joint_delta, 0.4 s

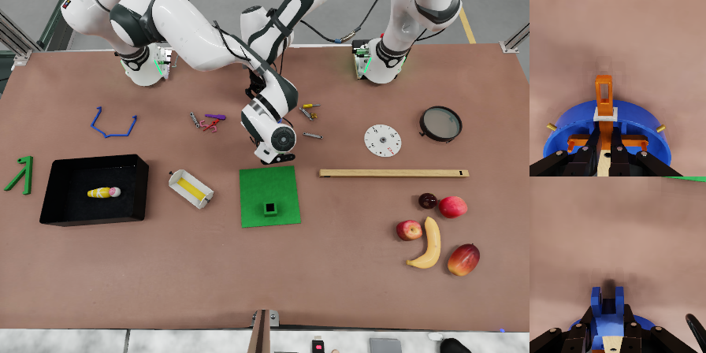R joints 52 55 -1 -70 21 102 32, 323 31 29, -49 -11 -87, 20 -98 1, 31. L joints -60 29 -19 -122 52 137 49, 176 1 32, 36 8 -93, -21 98 0, 14. Camera 819 26 939, -33 -2 -94, 0 100 -2

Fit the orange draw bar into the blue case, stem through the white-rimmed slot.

R498504504506499492497517 L495500505502508495495515
